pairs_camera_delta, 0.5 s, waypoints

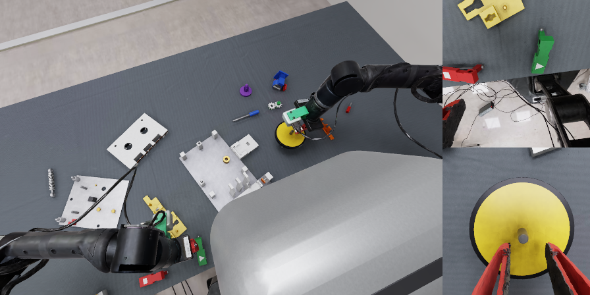R 252 -66 730, -25 43 87, -33 -88 34, 26. L -112 268 538, 10 45 89, 96 -27 3, 99. Camera 773, 0 -38 -93

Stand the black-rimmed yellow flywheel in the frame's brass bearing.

R: position x=-5 y=+11 z=+15 rotation rx=-0.9 ry=+0.3 rz=+0.1 grip=-26 | L: grip=+1
